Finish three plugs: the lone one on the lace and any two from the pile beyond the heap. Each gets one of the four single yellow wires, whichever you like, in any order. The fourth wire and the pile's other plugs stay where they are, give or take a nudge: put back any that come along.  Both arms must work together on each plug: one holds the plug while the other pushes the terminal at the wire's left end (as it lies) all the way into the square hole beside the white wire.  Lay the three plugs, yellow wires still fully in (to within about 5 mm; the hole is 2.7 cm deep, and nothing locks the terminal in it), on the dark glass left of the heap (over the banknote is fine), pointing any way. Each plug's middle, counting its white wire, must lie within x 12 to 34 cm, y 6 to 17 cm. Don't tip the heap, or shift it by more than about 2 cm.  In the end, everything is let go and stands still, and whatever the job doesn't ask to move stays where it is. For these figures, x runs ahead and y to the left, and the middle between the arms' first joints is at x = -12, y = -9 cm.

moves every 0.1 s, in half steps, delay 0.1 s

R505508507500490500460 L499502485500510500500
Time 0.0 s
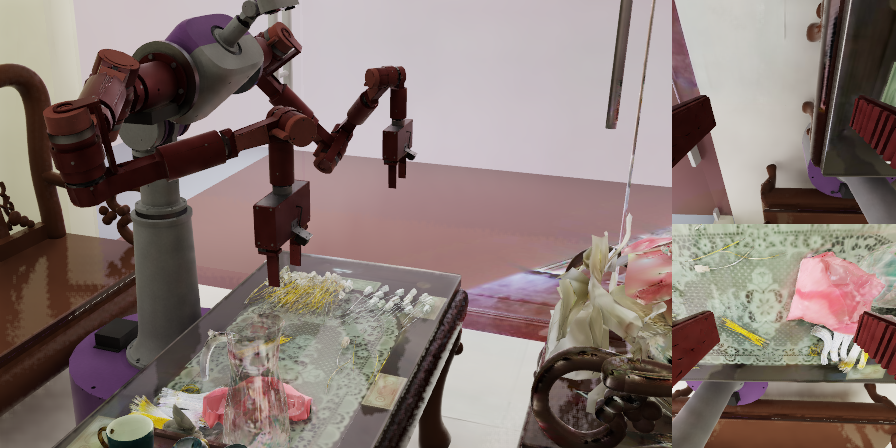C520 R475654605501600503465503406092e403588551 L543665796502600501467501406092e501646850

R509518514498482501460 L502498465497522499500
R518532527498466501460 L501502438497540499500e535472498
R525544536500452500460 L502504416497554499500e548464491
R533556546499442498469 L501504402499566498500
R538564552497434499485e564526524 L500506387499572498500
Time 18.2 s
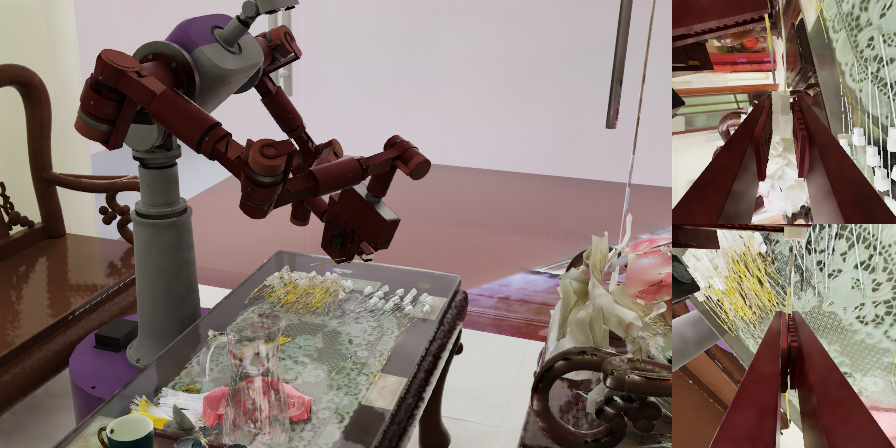C520 R506677680467593519556535425000e464612606 L520679689554527420485596523012e491655840

hold
R503500501
R505502502
R506500504
R506500504
R506500504
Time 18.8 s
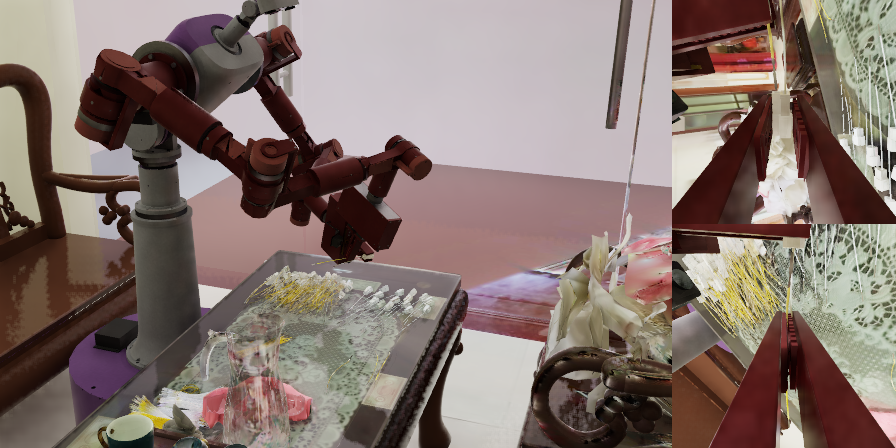C520 R507677681467593519556535425000e464612607 L520679689554527420485596523012e491655840

R508500506
R506500504
hold
hold
hold
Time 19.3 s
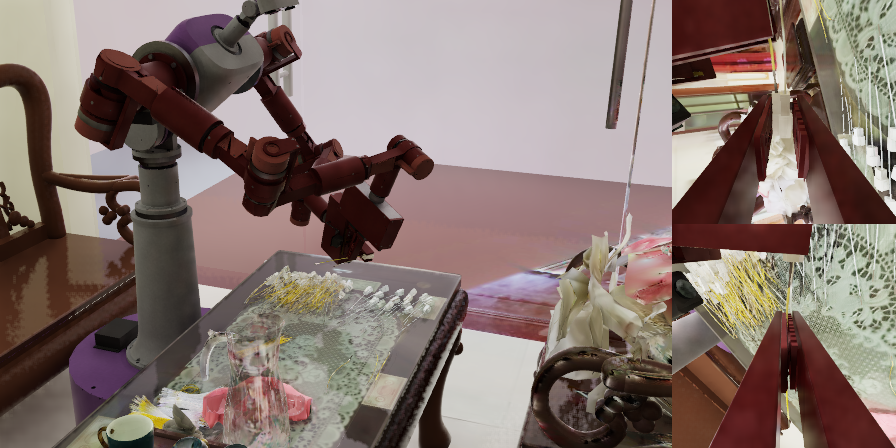C520 R508677682467593519556535425000e464612608 L520679689554527420485596523012e491655840

R504502501504500494500
R507502502507500491500
R508504504507502489500
R509504507507502489500
R514504510506500494500
R517502511
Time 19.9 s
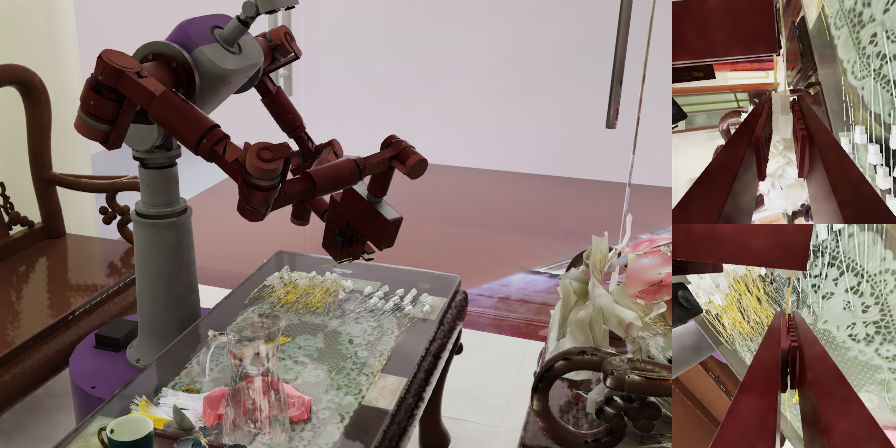C520 R511678683476594524559534427000e463613605 L521678689554527420485596522012e491655840

R514500510
R512500511
R511500507
R508498506
R503500503
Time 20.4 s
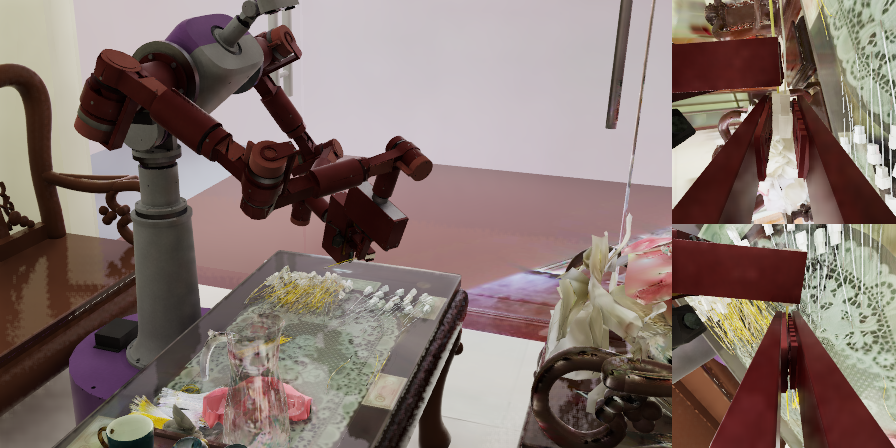C520 R514678685475594524559535427000e464613608 L521679689554527420485596522012e491655840

hold
hold
hold
R500500500499500498514
R500498500499500498513
R500500500500500500505
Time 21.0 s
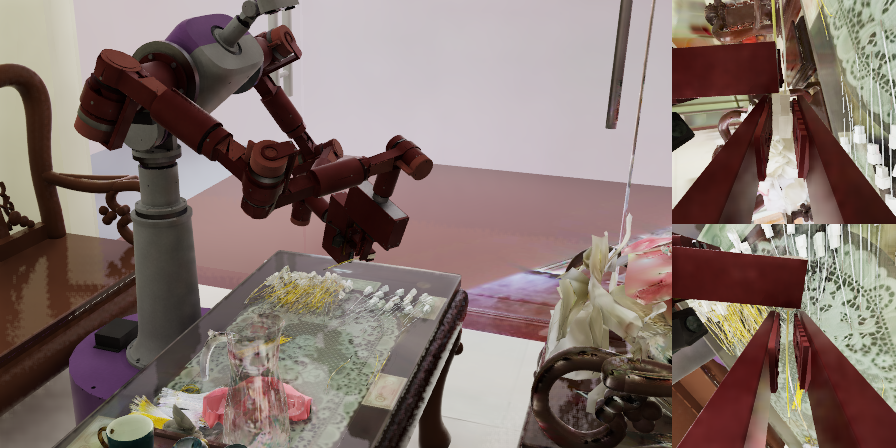C520 R514678686476594525559534427014e464613608 L521679689554527420485596522012e491655840

hold
hold
hold
R504482494
R507468491
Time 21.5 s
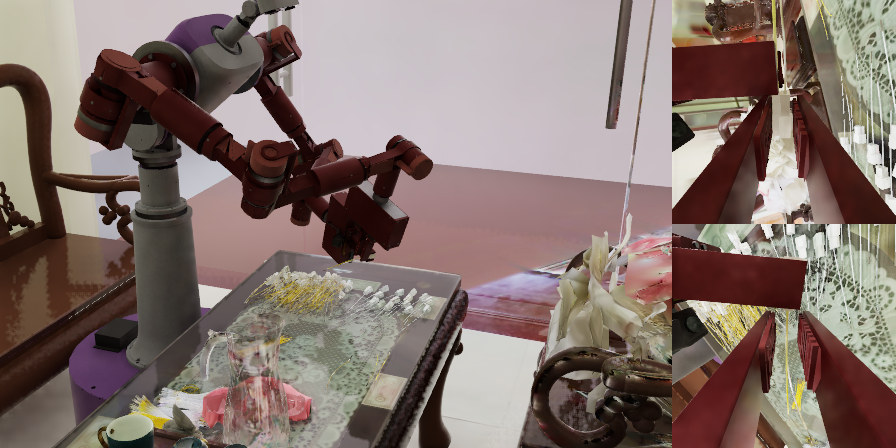C520 R515677685476594524559534427014e464612607 L521679689554527420485596522012e493654841

R508464476499500498500 L505502509506502506490
R505470460497498497500 L510504518513506512490
R492504429493494492500 L520506533523512524490
R480536407492490488500 L529508545532514531490
R473552393489490487500 L537506555539516537490
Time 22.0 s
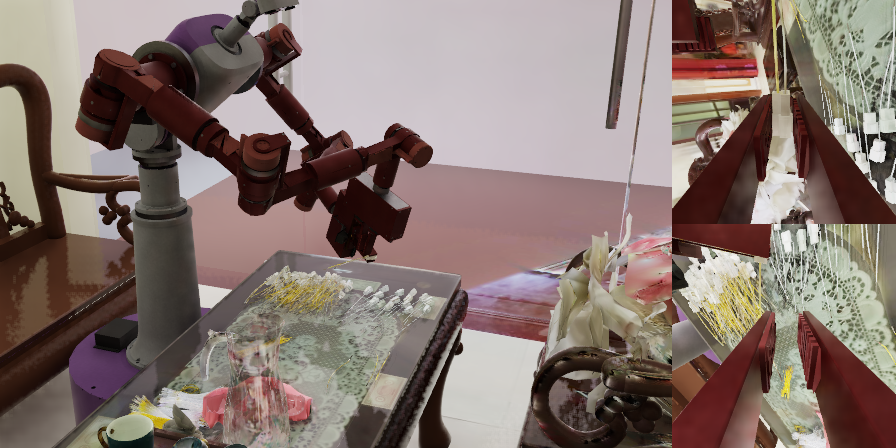C520 R514674672481596520564528429014e460609598 L523681695541548423473587540012e505643843

R472554391489492487500 L539506561543520542490
R469556390489492487500 L542504564545520543490
R469556390489490487500 L544502565548520545490
R469556390487490488500 L545500567548520546490
R470556392487490488500 L546500571549522548490e560374449
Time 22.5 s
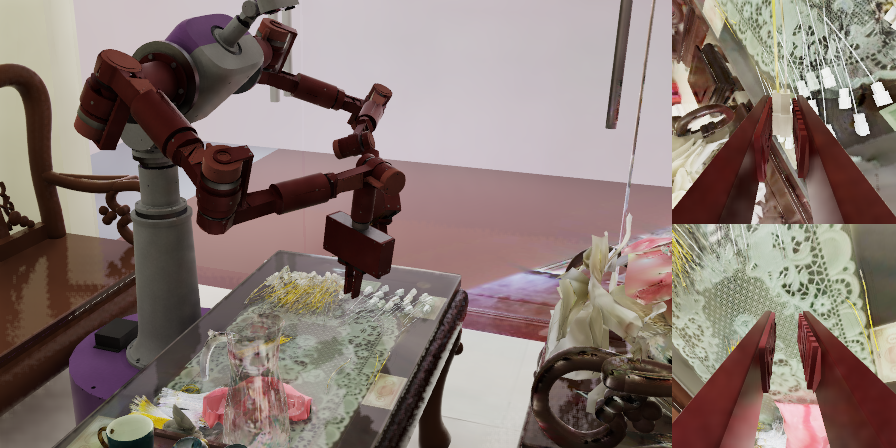C520 R507688643492599508573512433014e444610579 L532685711504584446457551575012e531611841

R473558401490490489500 L544504571548522546490e539418437
R474558409492492488500 L537508568544524546490e528454422
R482558436493496492500 L532518559534522535490
R487556462497498497500 L530532555528522524490
R495550485 L530546555520524514490
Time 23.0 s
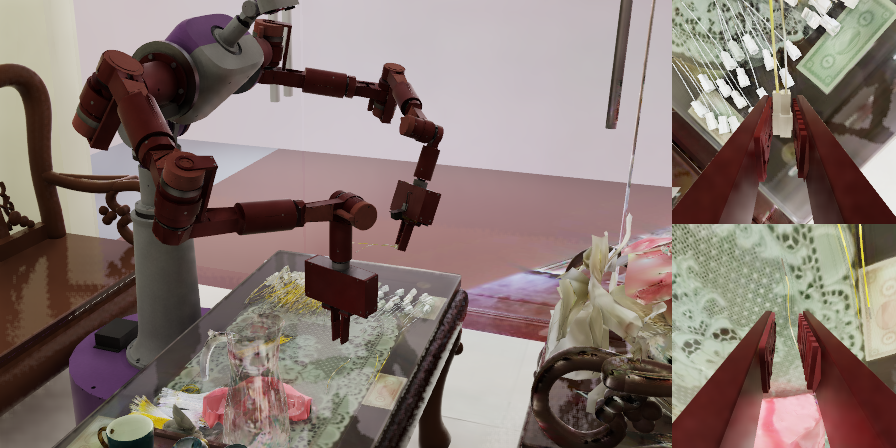C520 R502703625500600501578501437014e431611569 L543690729467593482467506594012e539598827

R496544495 L532556554513524508490
R499524498 L531566557507526502490
R500506500 L531572557502526499490e487544492
L525564546502526493490e489538498
L515556537501526491490
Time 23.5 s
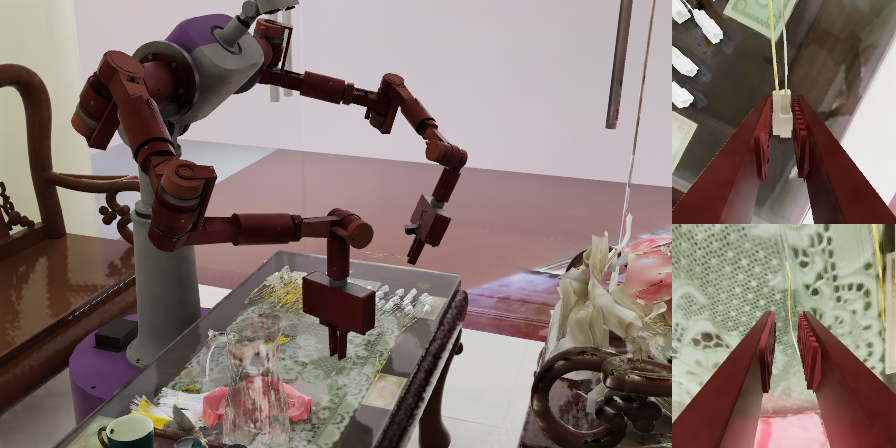C520 R501709623500600501577501437014e430613569 L551708744464593498490499600012e537604820

L509540524500530487490
L506528517500532481490
L502520512498534482490
L503512508499536485490
L504506505499534490490
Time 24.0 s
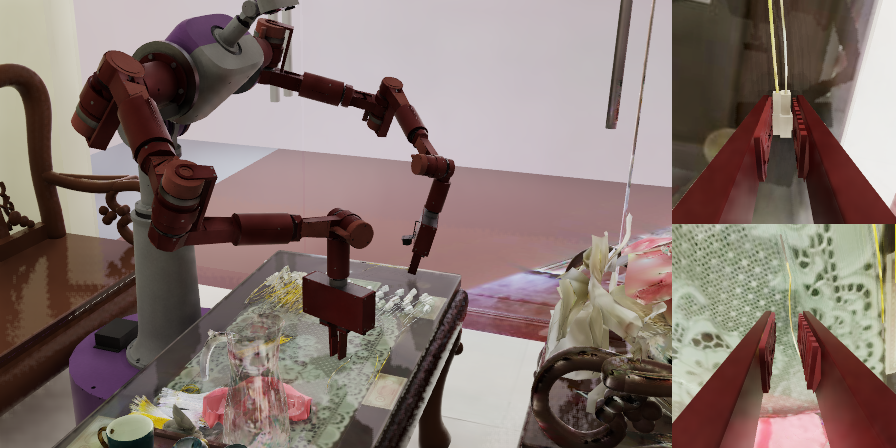C520 R501709623500600501578501437014e430613569 L552714748477597505521500598012e537606821

L501504504497534492490
L501504504498528494490
L501502504499522498490
L503502501500512500514e497510497
L500500500502504499510e496510499
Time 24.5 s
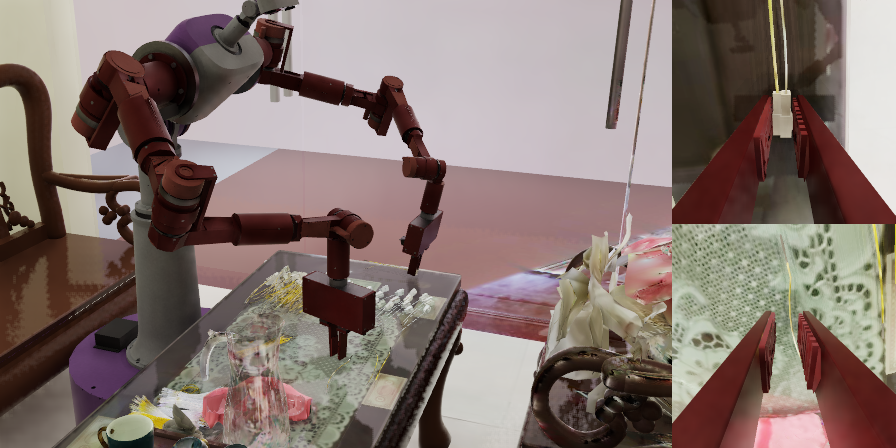C520 R501709623500600501578501437014e430613569 L553715749482598508543500590018e537605821

hold
hold
hold
hold
hold
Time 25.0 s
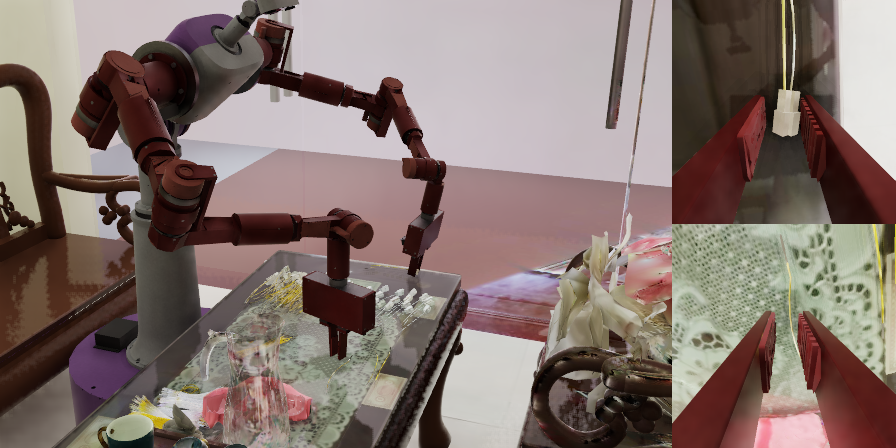C520 R501709623500600501578501437014e430613569 L553715749483598509543499590022e537606821

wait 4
L502484499
L500468500
L501452496500494500500
L501442491499488498500
L502456476501470496500
L502476463502452493500
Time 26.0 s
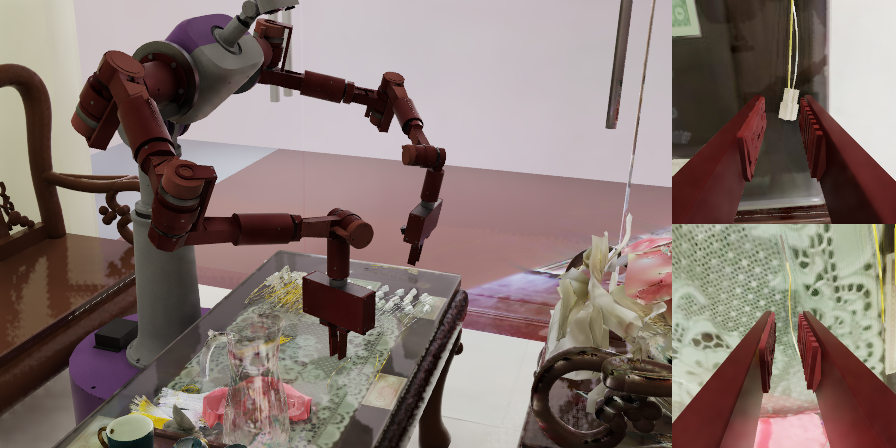C520 R501709623500600501578501437014e430613569 L552705747483598508532498595022e538603821

L500492453501442491500
L498500448501438491500e495520479
L498502448501438491500e493524475
L496504448503438490500
L496504448503438490500
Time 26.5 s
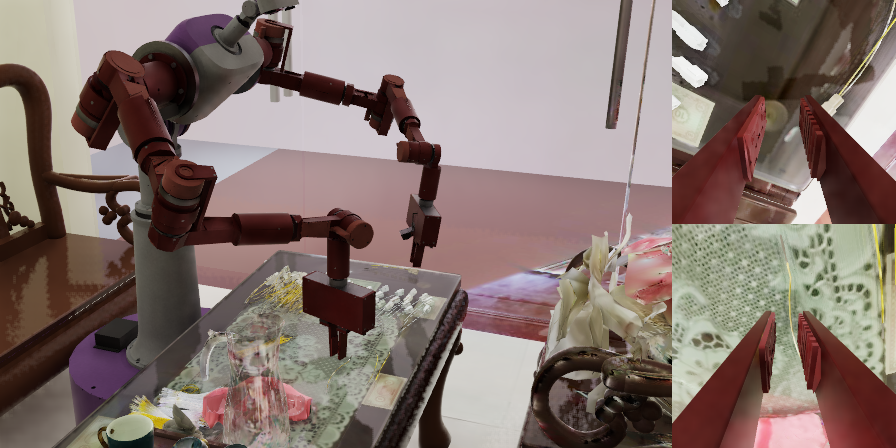C520 R501709623500600501578501437014e430613569 L552703734490599502473495596022e537604816

L498502446501438491500
L498502448501436491500
L498504448503436490500
L498508454502448493500e486522456
L499514460502458493500e485526463
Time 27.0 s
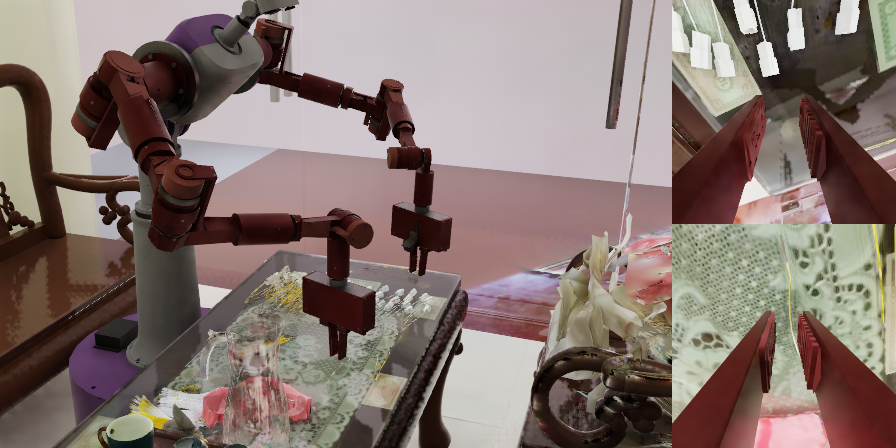C520 R501709623500600501578501437014e430613569 L552704719498600500425499566022e536606807

L496524478501474497500
L496526489500490500500
L499518498
L500506500
hold
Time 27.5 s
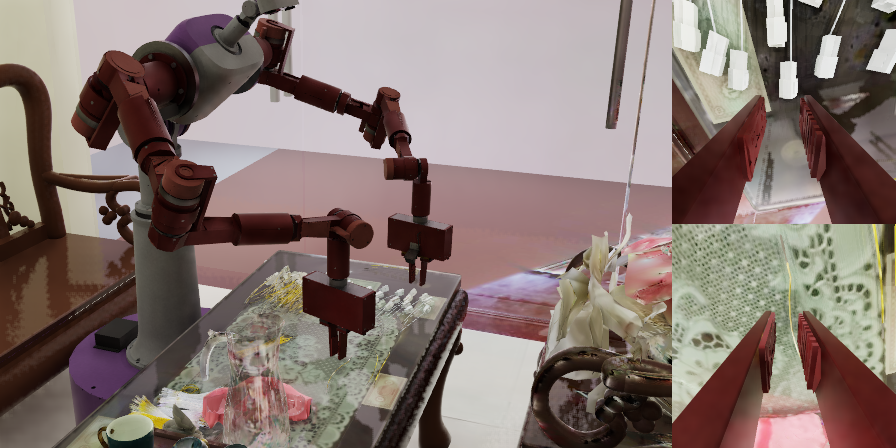C520 R501709623500600501578501437014e430614570 L552708717499600500417499555022e533610802

hold
R504514505497498499500 L494512494
R510526509 L485526486
R512528511500498500500 L485528488
R510530509 L491524493
R505524507 L497520497
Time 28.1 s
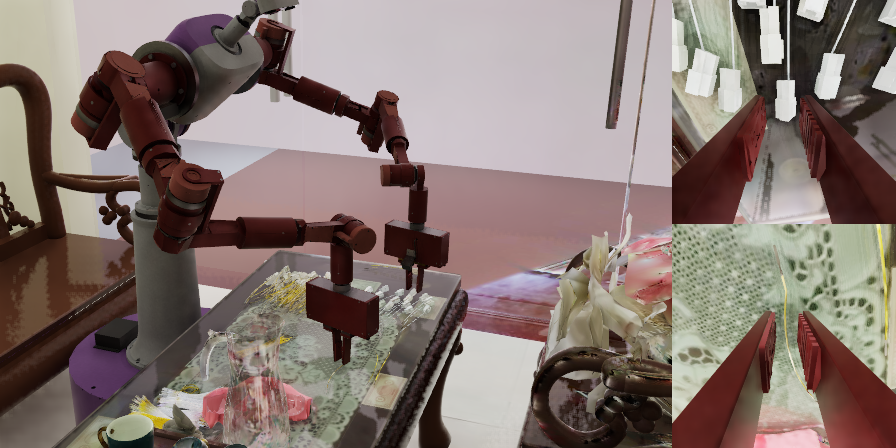C520 R503714625500600500578500438014e432616572 L550713714499600500417499555022e532612800

R501518504 L497518499
R501510502 L500510500
L500504500
hold
hold
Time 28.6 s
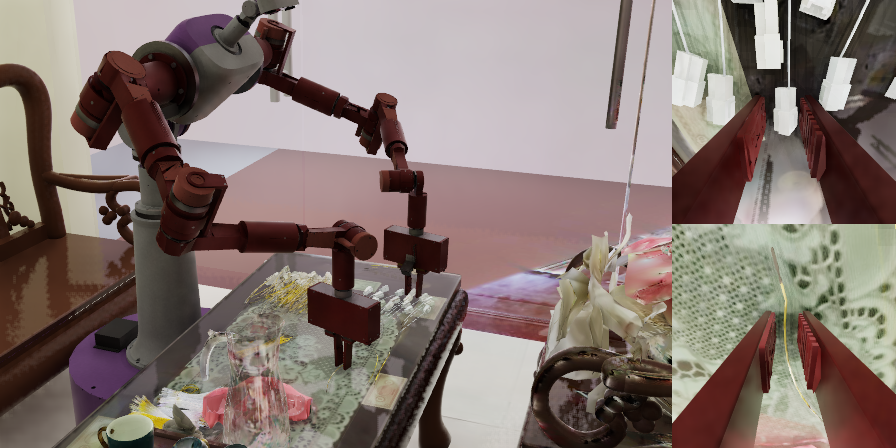C520 R504716625500600500578500438014e432617573 L550715714499600500416499555022e531614799

R500500500500498500493 L500504500500500500479
R500500500500498500493 L500506500500500500479
L501504502500500500488
L500502500499500498488
L500500500499500498488
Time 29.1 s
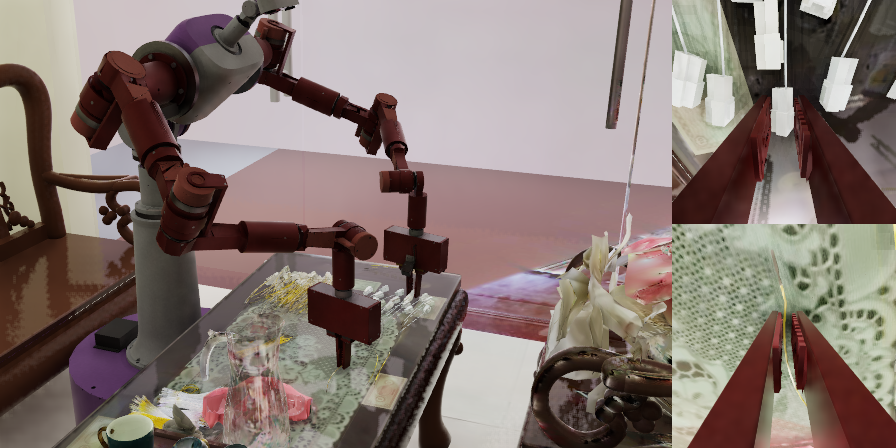C520 R504716625500600500579500439006e432617573 L550716714500600500417500555014e531614799

hold
hold
R500502500500500500495 L499484498
R500502500500500500495 L499466498
R500484500 L494446494497502497490
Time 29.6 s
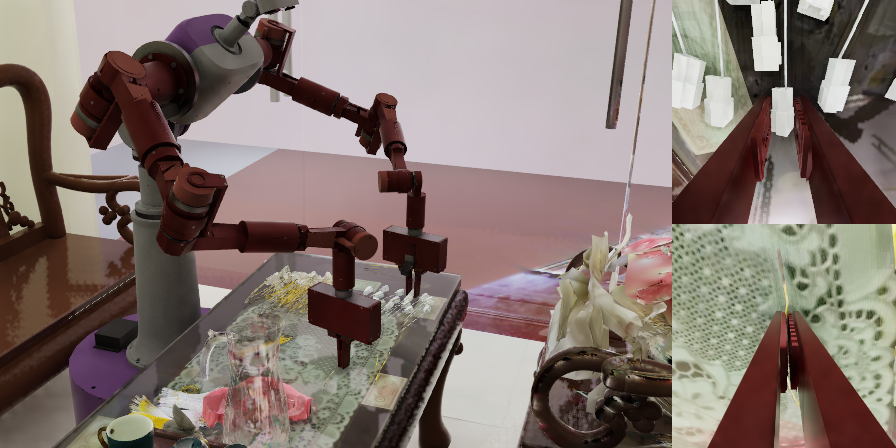C520 R504716625500600500579500439001e433616573 L549714714500600501417500556014e532613801

R500468500 L492430490493502492490
R499444509501502502500 L477434472479506478490
R499428515499504504500 L463442456468510465490
R496420537500508513500 L448452444459514457490
R495416557500512519500 L444458437455516452490e479556550
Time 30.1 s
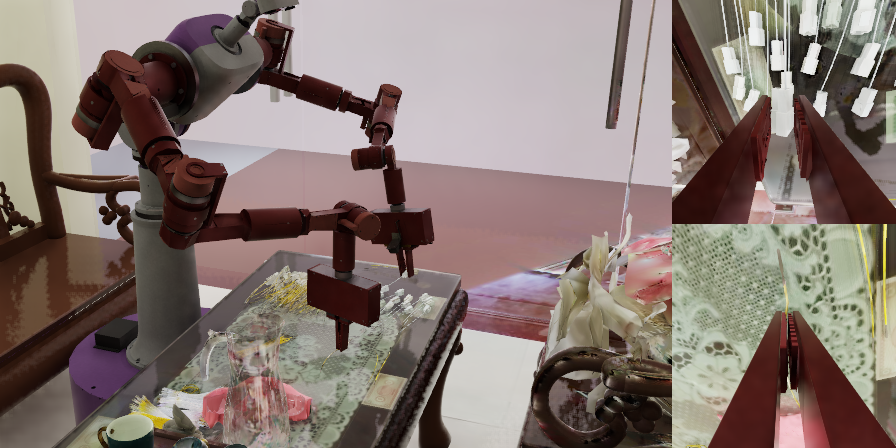C520 R502703629494600500577504436001e437613575 L543697704524594477424533556014e533612810

R496416578500514523500 L437462437455518450490e465578538
R494418585499516528500 L436462438453516451490
R494416589500518530500 L436462438453516451490
R494416589501518527500 L433462437455516450490
R494428585501514525500 L437466442459514455490
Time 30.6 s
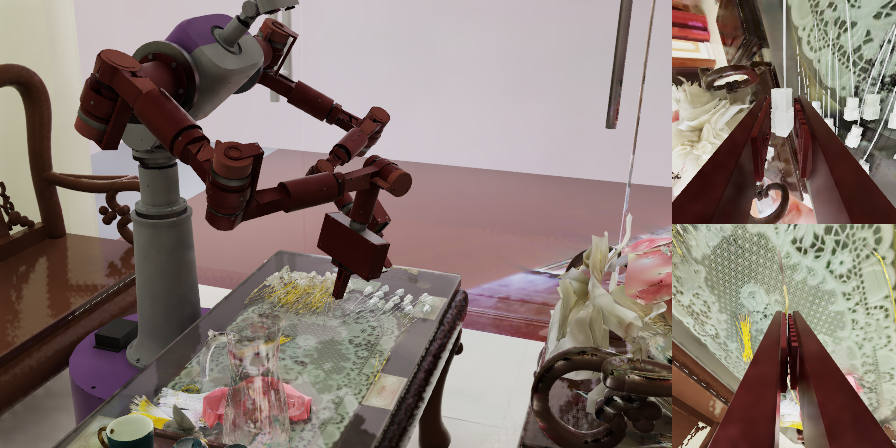C520 R500681650470595503562522425001e453610588 L527685687554556437460583539014e524629817

R493438577500514523500 L443468446462514458490
R495476557501510515500 L459476462472510470490
R498510541501504508500 L470486475483506481490
R504522528 L487492488492502490490
R509522520 L497498497
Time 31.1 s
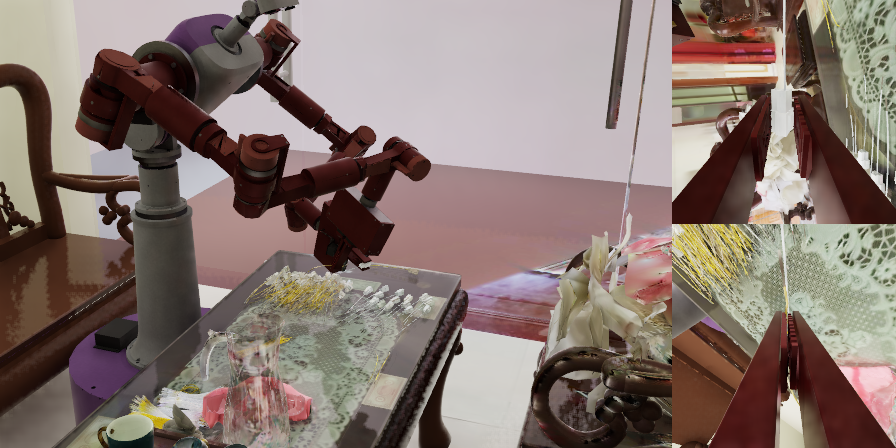C520 R500676664459591506553529421001e462609601 L517679678559526424484597521014e516639814

R515512518
R520502520
R513498512
R503498503
hold
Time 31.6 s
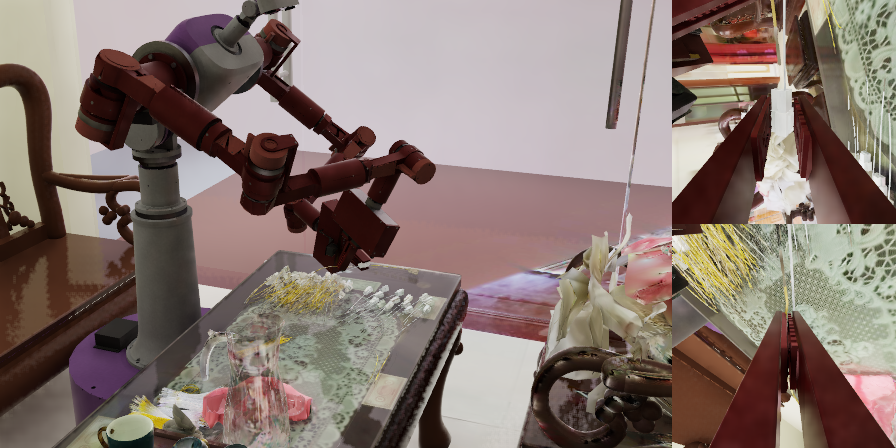C520 R502677668458591506553530421000e464610605 L518679678559526424484597521014e516640814

hold
hold
hold
hold
hold
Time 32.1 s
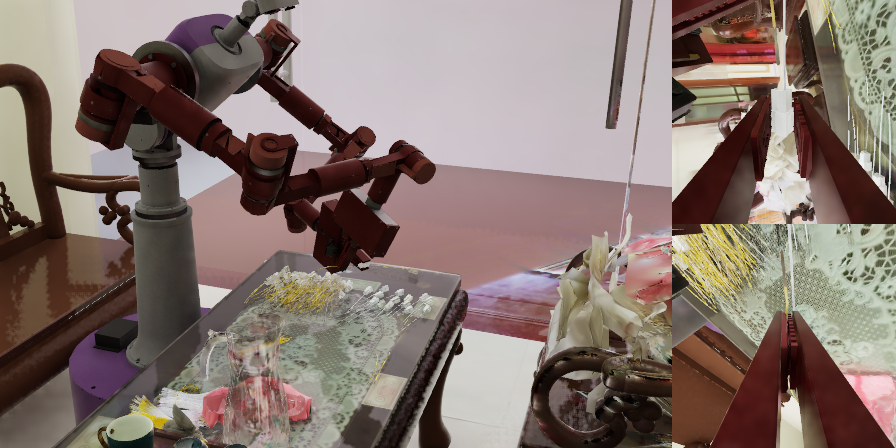C520 R502677668458591506553530421000e464610605 L518679678559526424484597521014e516640814

R507502495
R516504490
R519502487
R519502487
R512502492
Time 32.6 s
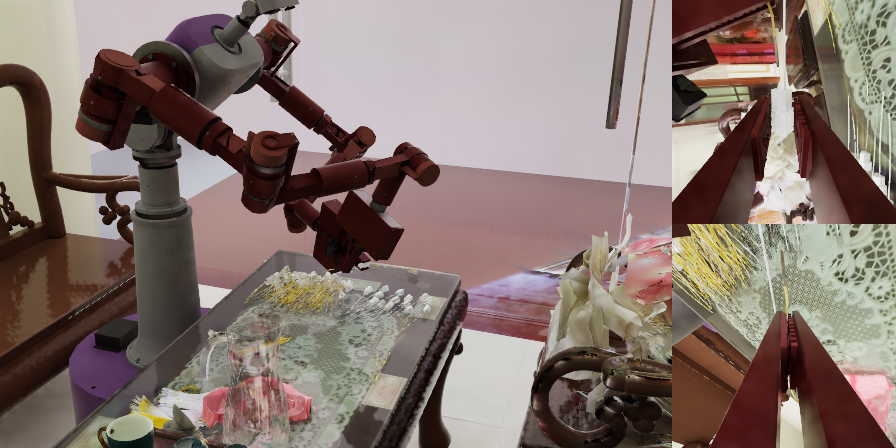C520 R505678665458591506553529421000e465609606 L518679678559526424484597521014e516640814

R504500499
hold
hold
R492498507
R486496515
R491496516
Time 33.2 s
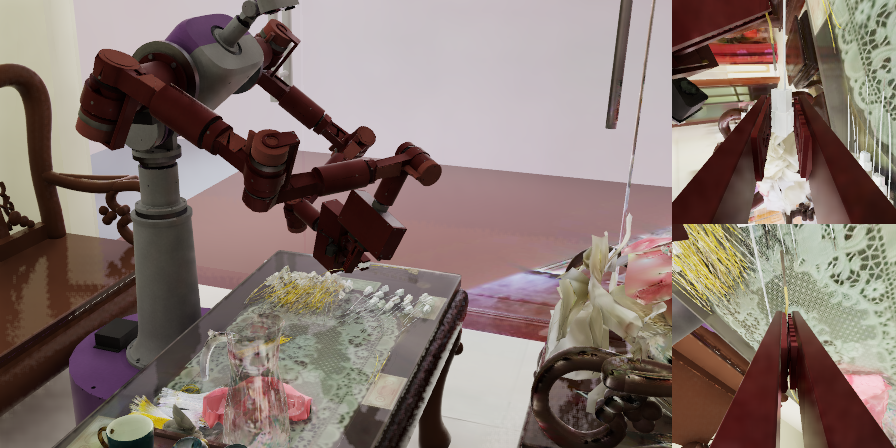C520 R505678666459591505554529421000e465609606 L518679678559526424484597521014e516640814

R498496511
R501498508
R502500506
hold
hold
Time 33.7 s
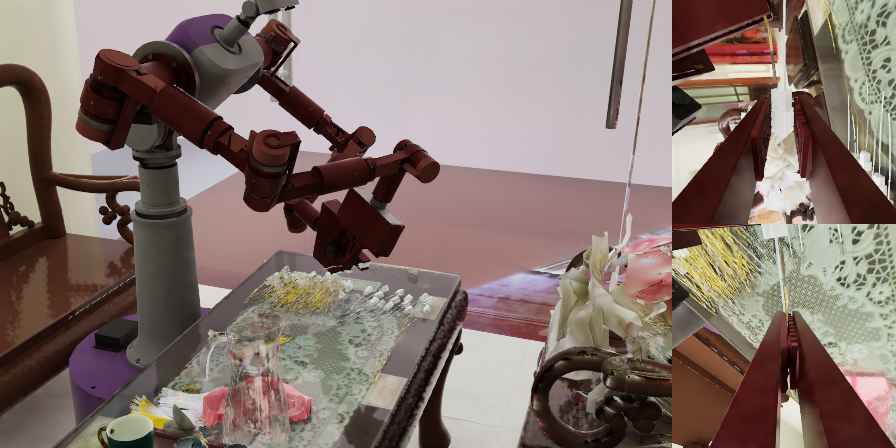C520 R505677668459591506554529421000e466609607 L518679678559526424484597521014e516640814

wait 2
R501502502
R504504505
R504502505
R504500505
R506500506
R507500508
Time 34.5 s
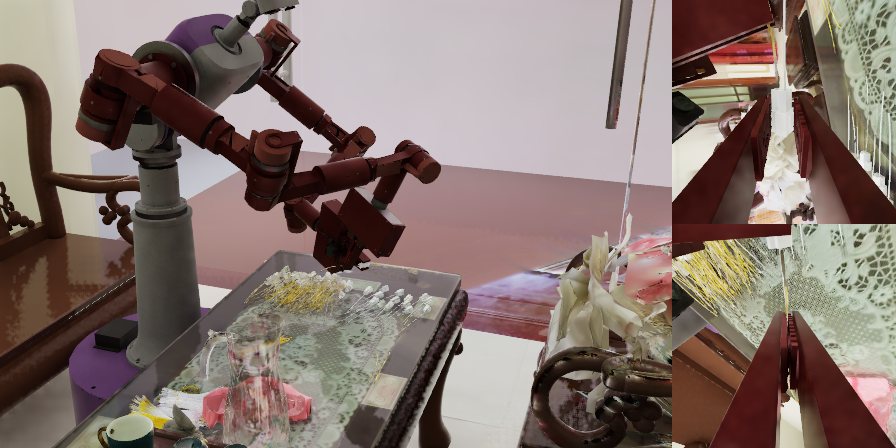C520 R506678669458591506553529420000e466609609 L518680678559526424484597521014e516640814

R504500505
hold
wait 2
R503500497
R503500497
R504498499
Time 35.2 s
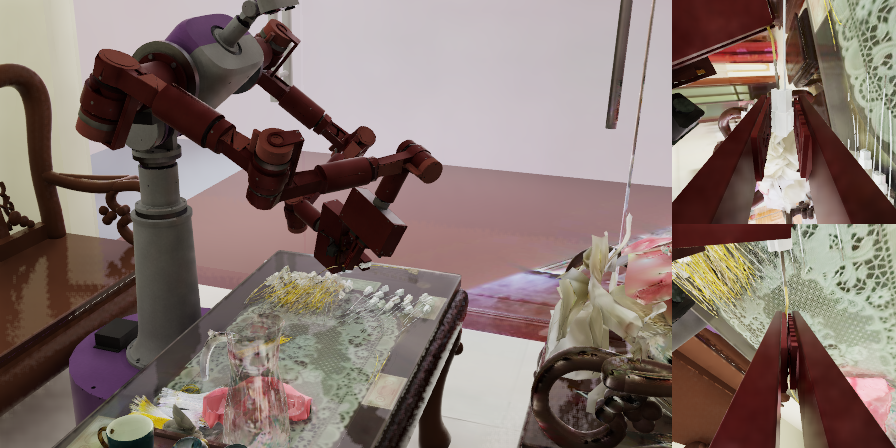C520 R507678669458591505553529420000e467608610 L518680678560526424484597521014e516640814

R504500499
hold
R503500503
hold
hold
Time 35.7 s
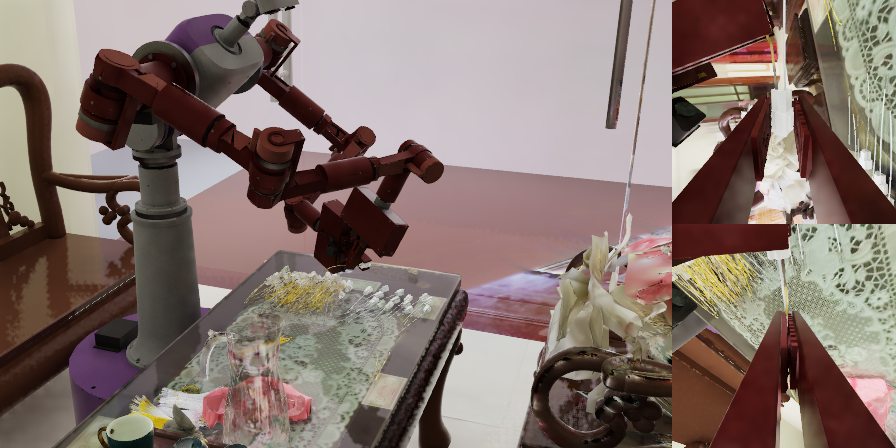C520 R507678670458591506553530421000e467608610 L518680678560526424485597521014e516640814

hold
hold
R501502502505502496500
R502504506507504491500
R506504506507504491500
R507504508507504491500
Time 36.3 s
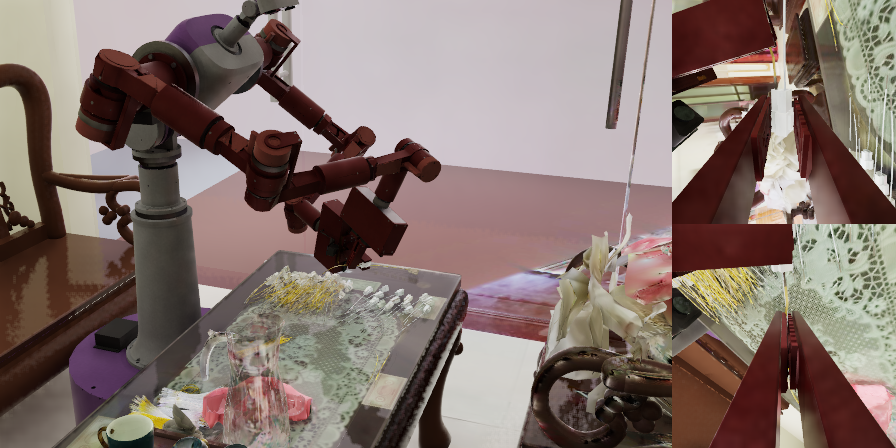C520 R508678671463592510554530421000e466609608 L518679678560526424485597521014e516640814

R510504511506504494500
R513502512
R515500512
R512500511
R509500507
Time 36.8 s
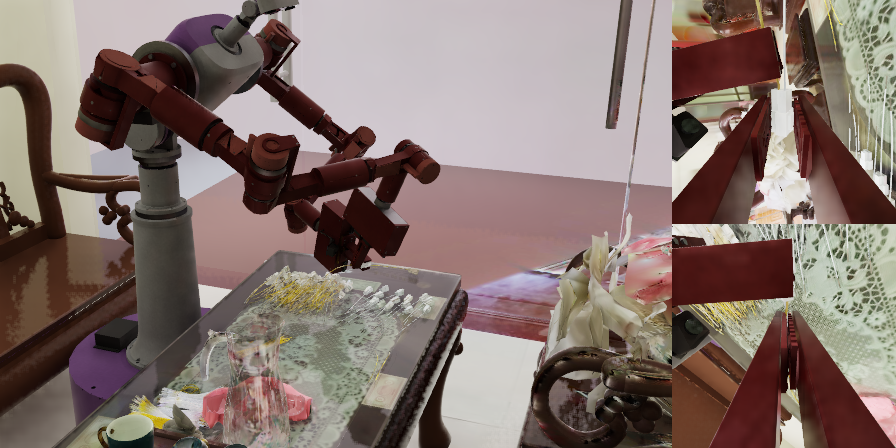C520 R511679673466593513552531421000e465610608 L518679678560526424485597521014e516640814

R506500506
R503500503
hold
hold
hold
R501500502500500500514
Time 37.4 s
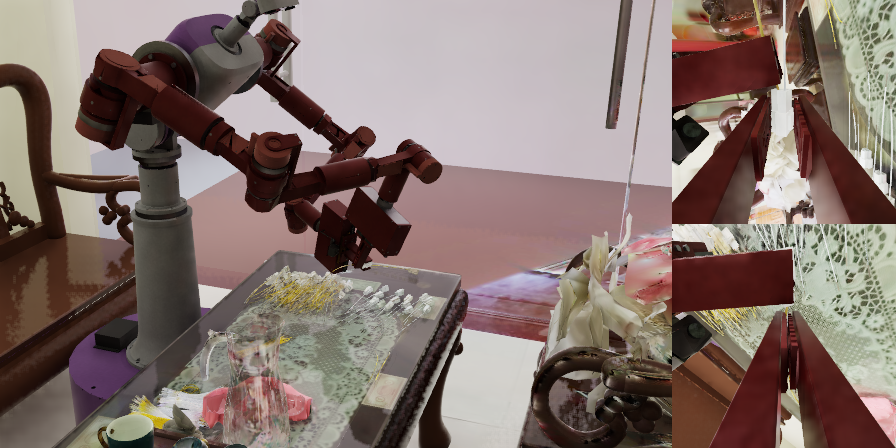C520 R512679674465593513552531421000e466610609 L519680678560526424485597521014e516640814

R501500502500500500513
R500500500500500500505
hold
hold
hold
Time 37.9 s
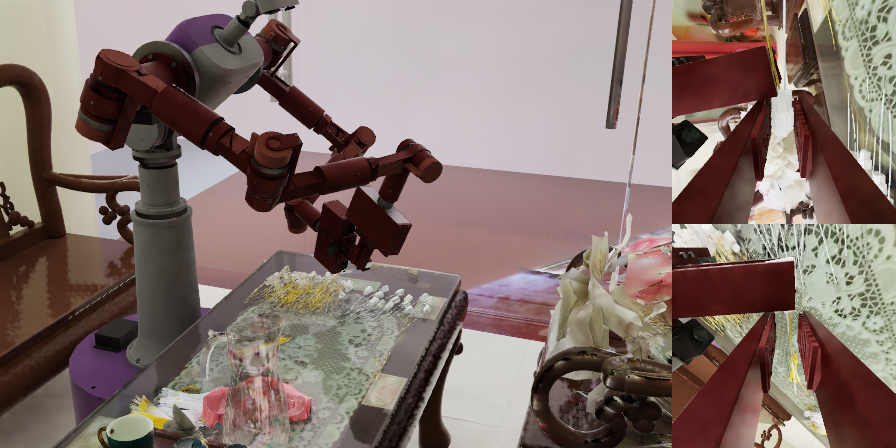C520 R512679674466593513553531421014e466609609 L518680678560526424484597521014e516639815

R506484498
R511468496
R519466481501494496500 L505502509506504506490
R520472467500486494500 L511504519514508514490
R516510437500472487500 L522506539526516525490
R513544412502460480500 L531506553535520532490
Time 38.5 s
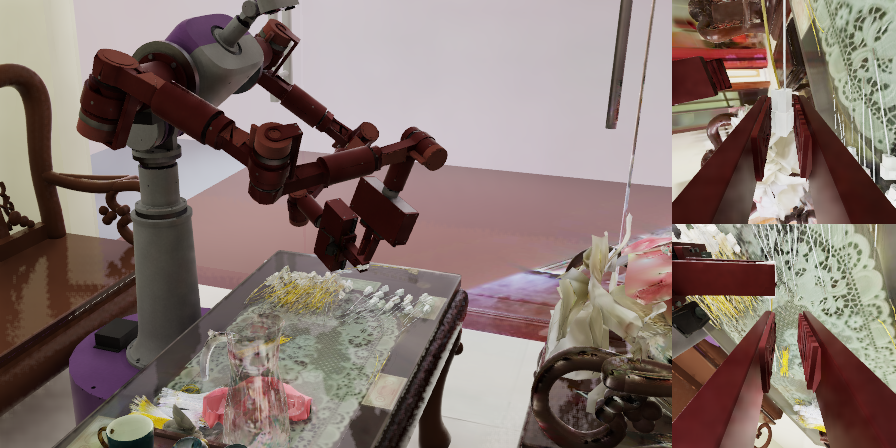C520 R517673668470595510564528429014e465606605 L518683682550541424476591534014e522630819

R510562397500456477500 L542504564541522538490
R509566395500454477500 L543504567545526543490
R507568395500454477500 L548502570545526543490
R507568395500456477500 L546500571547524543490e556260465
R506568404499460479500 L548496568546524541490
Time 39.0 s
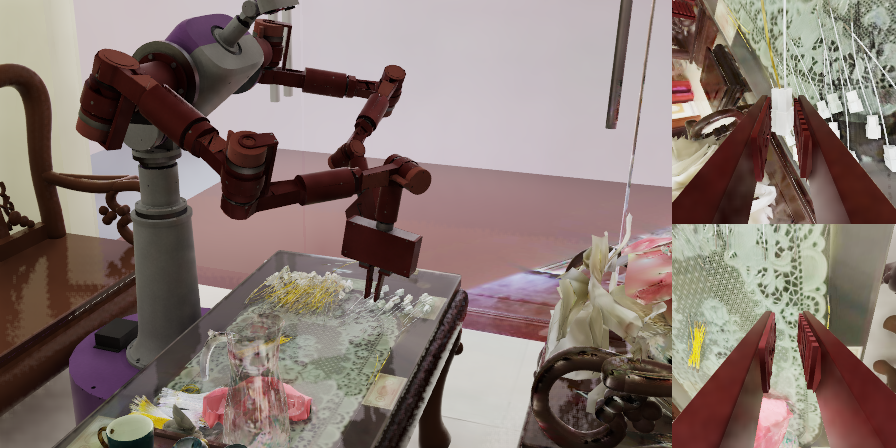C520 R520690641490599502593510464014e455607589 L527685700510581442460557572014e540593825

R505566413500464481500 L549496572548526546490e505328420
R503562442500476487500 L565498581551528548490e498442454
R502560463500486494500 L555502589554532557490e498518458
R501552485499492496500 L528508585547538560490e496554453
R497544492 L506514576536542559490e492572441
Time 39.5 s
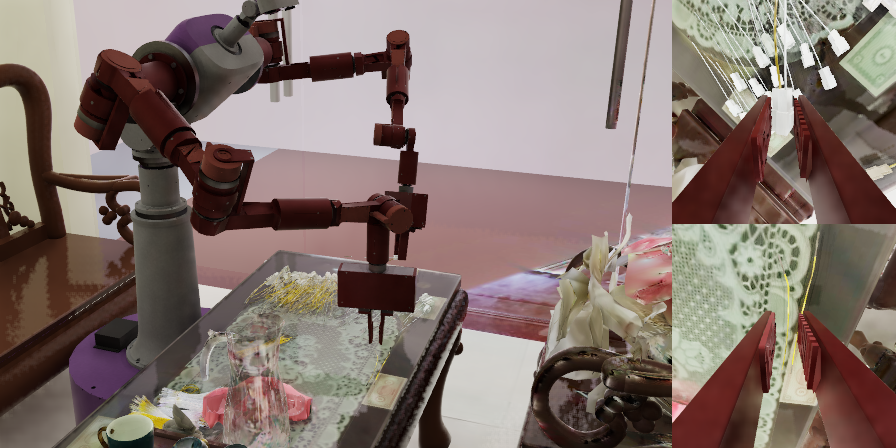C520 R521706627500600501599500484014e445610580 L542692719482596479467515593014e542576814

R499524498 L506536566523538541490e491576452
R500508500 L520560557512528515490
L527574558505528502490
L532578559501528497490
L522564545501528491490
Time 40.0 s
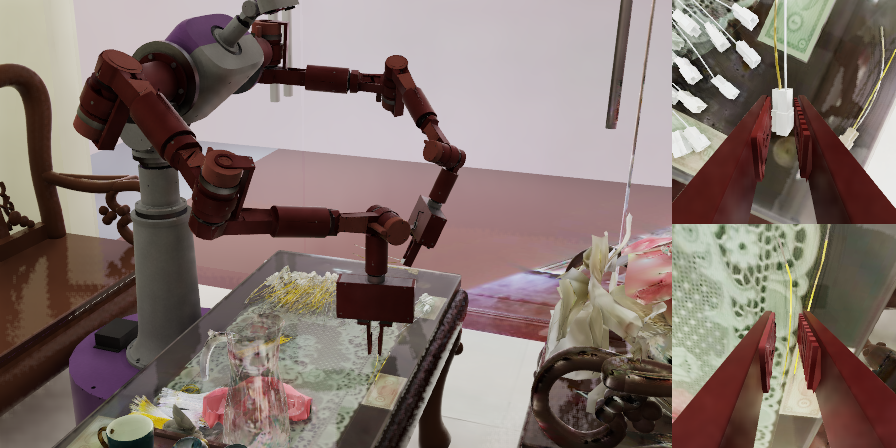C520 R521709627500600500599500484014e445612580 L548705734462593498497501600014e540590806

L513548531502528487490
L507532519498532484490e500510511
L505524513497534480490e502504516
L501518510496536482490
L502510506495538485490
